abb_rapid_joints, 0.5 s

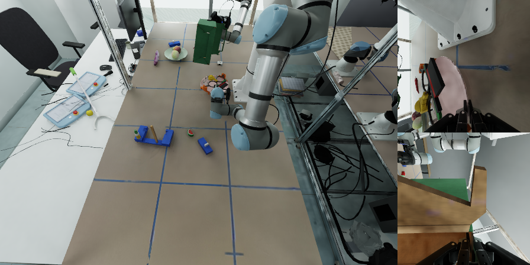R joints 18 -98 106 50 65 -83, 347 -310 400, 54 77 33, -13 -30 94, 4. L joints -21 -106 -89 -167 -110 90, 282 102 56, -3 -73 -69, 1 69 -73, 6. Camera 388 1115 996, 1 -56 -83, -100 -3 1
T_ROB_R: MoveAbsJ [17.7,-97.5,106.0,50.0,64.6,-82.9], vmax, fine, tool0;
T_ROB_R: g_MoveTo 4.1;
T_ROB_L: MoveAbsJ [-20.7,-106.5,-89.4,-167.0,-109.9,89.7], vmax, fine, tool0;
T_ROB_L: g_MoveTo 6.5;

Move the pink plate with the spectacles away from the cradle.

T_ROB_R: g_MoveTo 0.0;
T_ROB_L: MoveAbsJ [-19.9,-107.9,-85.0,-169.9,-109.1,89.8], vmax, fine, tool0;
T_ROB_L: g_MoveTo 0.2;
